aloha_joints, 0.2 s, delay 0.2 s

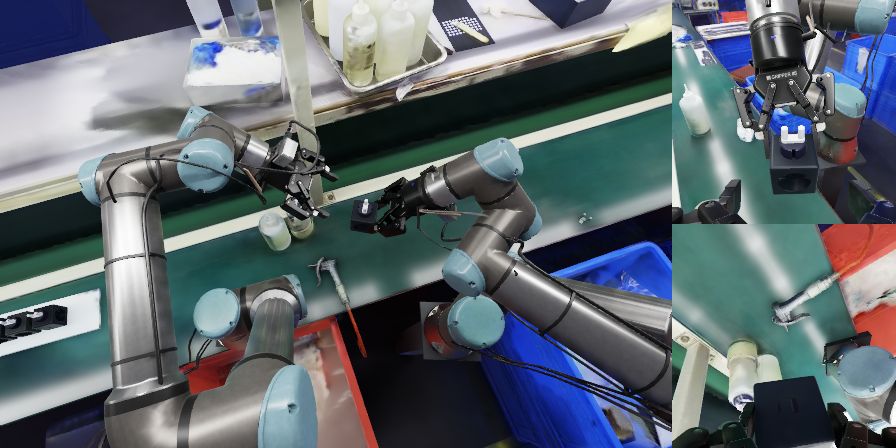R joints -38 -49 -136 -51 115 -16, 217 -59 317, -3 66 -75, -97 17 19, 62. L joints -73 -58 -116 -129 44 -49, 237 35 373, -14 -80 -59, -98 18 0, 88. Camera -100 2 1018, 39 3 -92, 3 -100 -2
[-1.276, -1.009, -2.017, -2.249, 0.763, -0.852, 1.00, -0.658, -0.854, -2.376, -0.894, 2.008, -0.277, 0.71]

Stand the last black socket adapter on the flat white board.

[-1.417, -0.996, -2.128, -2.024, 0.706, -1.046, 1.00, -0.658, -0.854, -2.375, -0.894, 2.008, -0.277, 0.26]
